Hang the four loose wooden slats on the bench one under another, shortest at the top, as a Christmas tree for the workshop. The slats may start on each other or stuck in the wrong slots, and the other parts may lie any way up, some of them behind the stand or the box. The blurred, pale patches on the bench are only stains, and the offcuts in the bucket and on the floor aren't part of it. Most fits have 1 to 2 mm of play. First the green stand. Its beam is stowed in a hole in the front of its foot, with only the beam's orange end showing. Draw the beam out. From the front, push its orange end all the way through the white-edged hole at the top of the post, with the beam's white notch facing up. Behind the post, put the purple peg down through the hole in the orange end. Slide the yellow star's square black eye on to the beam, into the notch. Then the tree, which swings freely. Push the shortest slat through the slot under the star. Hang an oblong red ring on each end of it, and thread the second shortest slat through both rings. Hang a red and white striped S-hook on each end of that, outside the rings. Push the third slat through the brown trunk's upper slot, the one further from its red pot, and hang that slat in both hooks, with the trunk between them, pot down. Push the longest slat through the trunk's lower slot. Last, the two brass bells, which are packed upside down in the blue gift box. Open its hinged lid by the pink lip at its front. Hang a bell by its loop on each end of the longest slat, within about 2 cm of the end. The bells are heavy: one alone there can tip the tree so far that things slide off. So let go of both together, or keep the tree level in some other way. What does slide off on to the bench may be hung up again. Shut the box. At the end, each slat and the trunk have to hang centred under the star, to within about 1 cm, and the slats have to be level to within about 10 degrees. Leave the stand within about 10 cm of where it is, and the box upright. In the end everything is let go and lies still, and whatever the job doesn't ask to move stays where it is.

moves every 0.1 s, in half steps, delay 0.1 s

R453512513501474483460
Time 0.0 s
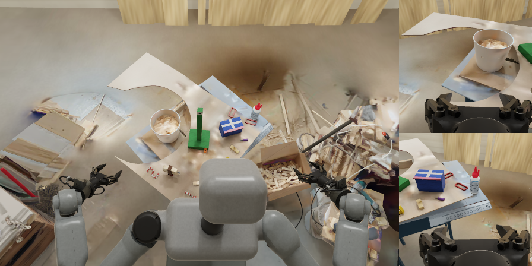C562 R622776359470559575593499538090e619740216 L397777354529560575594499465089e401742217

R407524526506448466460
R375532532506434461460
R374534530503434461473e578452571
R374534530503434461485e583452590
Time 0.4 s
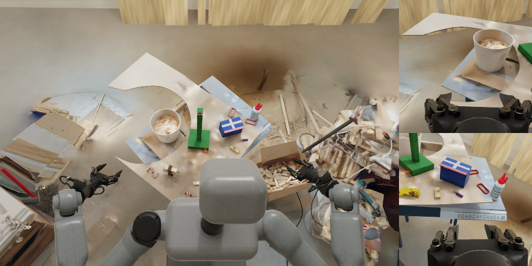C562 R603781365459565564568475569041e628736225 L397777354529560575594499465089e401742217

R374534530505434459494
R375530532505434459500
R372528531505432459500
R371528533506430461500
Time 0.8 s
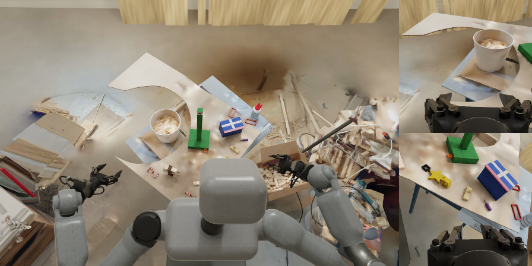C562 R581787371456576547522458588035e643729249 L397777354529560575594499465089e401742217

R369528531506430461500
R371528530505430459500
R369528531505430459500
R368528532506432461500
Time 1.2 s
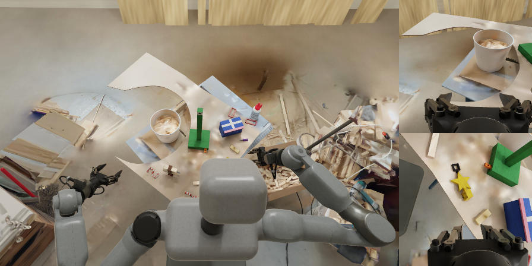C562 R558793377462587530468457584035e649725288 L397777354529560575594499465089e401742217

R368528532506432461500
R369528531508430460500
R369528531508430460500
R370528528505432459500
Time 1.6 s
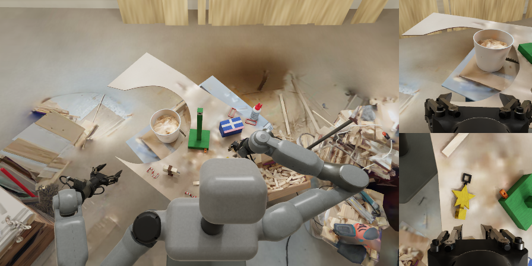C562 R535799384476595520424469557035e635721329 L397777354529560575594499465089e401742217

R371528530507432458500
R371528533507432458500e314428643
R372530531507434458500e298418614
R424514522507462474500
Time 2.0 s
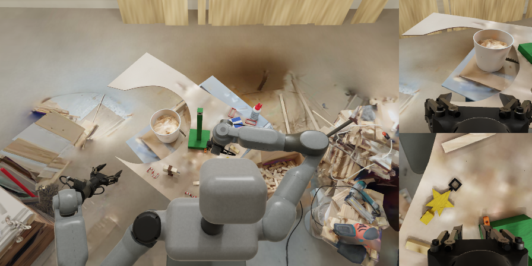C562 R512805390496598517401493514035e609713356 L397777354529560575594499465089e401742217

R470504507505486491500
hold
hold
hold
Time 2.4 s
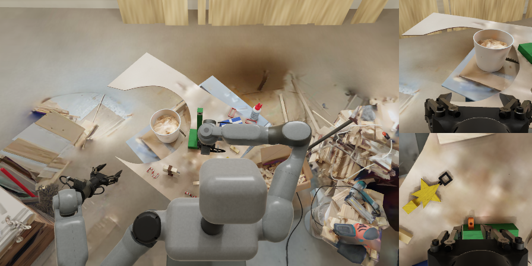C562 R508806391499598519400497508035e596709362 L397777354529560575594499465089e401742217

hold
R500520506
R499540511
R501550510e484498506 Le495458494
R501546507497502500500e481490505 Le494444492
R502536509 L497504497
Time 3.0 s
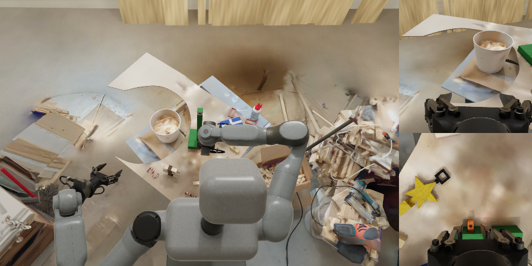C562 R507814393498598519400497508035e595710363 L397778354529560574594499465089e400739217

R501532507
R500520503 Le496464498
R502510499 Le495462497
R500502500500500500465
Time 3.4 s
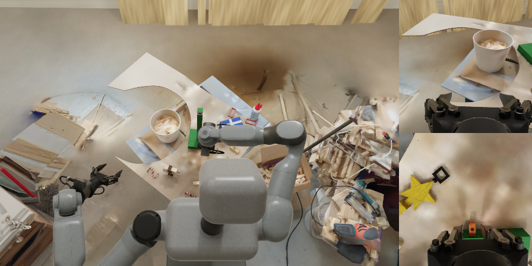C562 R508817394499598519400497509035e593710363 L397778354529560574594499465089e400735216

R500502500500500500465
R500502500500500500476
R500502500500500500490
R499500498500500500490
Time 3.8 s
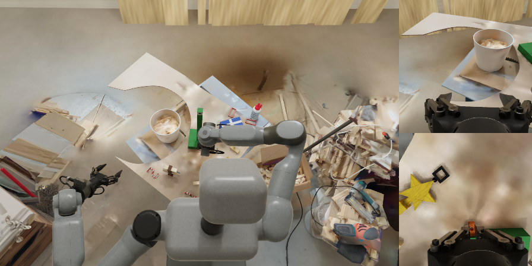C562 R508817394499598519400497509012e593710363 L397778354529560574594499465089e399733216

R499500498500500500490
hold
hold
R498502473
R495502444
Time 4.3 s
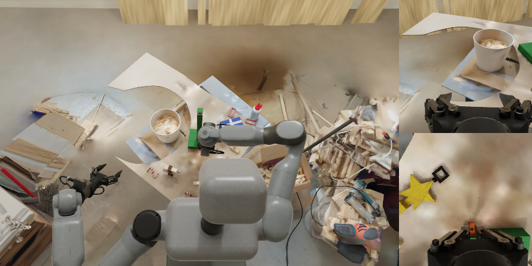C562 R507817393499598519401497510012e593709363 L397778354529560574594499465089e398731218

R495502426e495478497 L547482510498526504460e468454527
R495500423e490474498 L593464521494552508460e435438560
R497500424 L613458526491562511460
R495500426 L607456525493560511468
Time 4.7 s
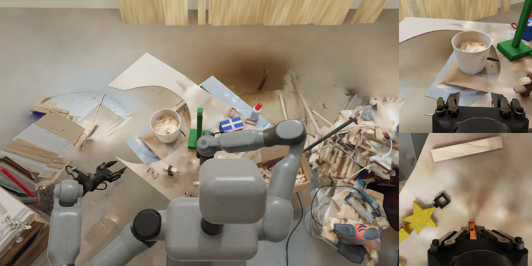C562 R506818379499598519401497510012e592707363 L412772357546564561580500439049e389725228

R495496429 L608454527495562509479
R496492433 L608456527492562509490
R493474448500494500490e491468495 L606456526492562509500
R492460460501492502490e495456491 L606454526495560509500
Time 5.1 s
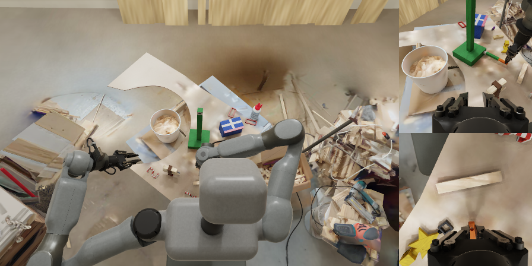C562 R506817366499598518400497508012e591704363 L434763362563570532545500411028e376724255

R486438483507476505490 L607452528495560509500
R482426494509462508490 L608452527495560509500
R476414509513444513490 L605464529494560508500
R472412513517432514490 L603476529495558507500
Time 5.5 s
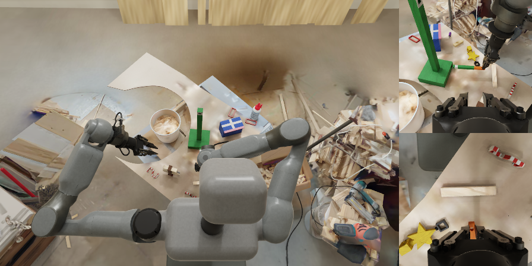C562 R502804363489597521402493480012e596697358 L456754367566575500502498400028e372723292

R472408516518428516490 L593510527495554509500
R473408515518426516490 L583534524493550511500
R473408517518428516490 L546530511492528506500
R474408516517428517490 L509512505497506503500
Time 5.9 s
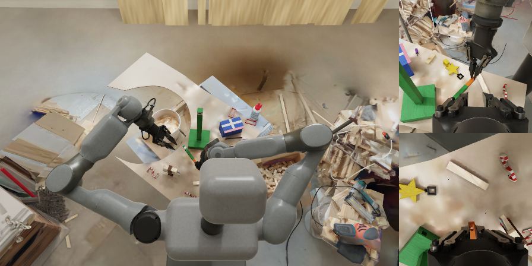C562 R495788364467593519430490430012e608692350 L473758371558578476469493405028e378713317

R473408517517428517490 L493500504e501474492
R473410520517430517490e516406435 Le502470493
R493442519514454507490e500416450 L497502500
R507470518508478501490e498452470
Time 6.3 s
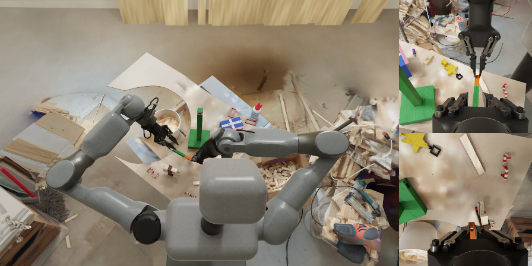C562 R489773365451587509468491406012e615688343 L472758372558578477470494405028e380709318

R507490512
hold
hold
hold
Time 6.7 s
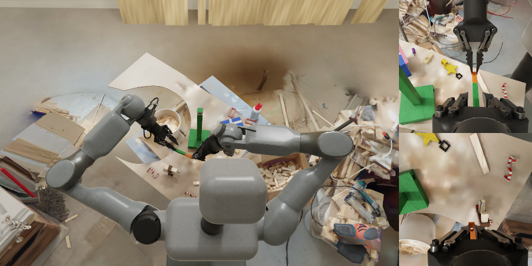C562 R490772366451587509469493405012e615683340 L472758372558578476470494405028e380709318

hold
hold
hold
L507518496498498501500
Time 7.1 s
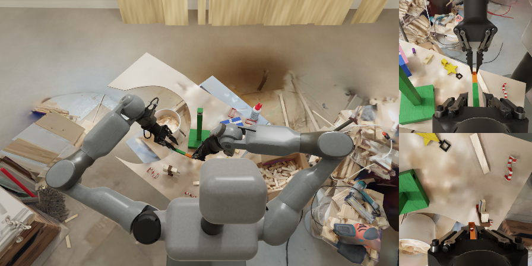C562 R490772366451587510469493405012e615683340 L472758372558578476470494405028e380709318

L515534490
L518542485496498501500
L517538486496496501500
L515532490e502486499
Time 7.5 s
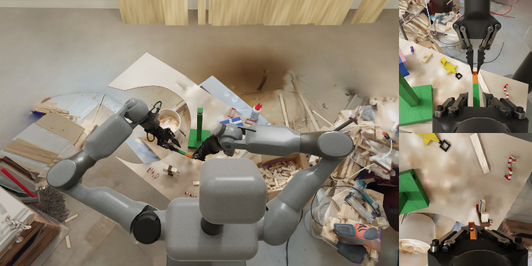C562 R490772366451587510469493405012e615683340 L475764370558578477472492404028e380709319

L515526490e503482497
L506514495501500502471
L502506496500500500471
L499500498500500500482
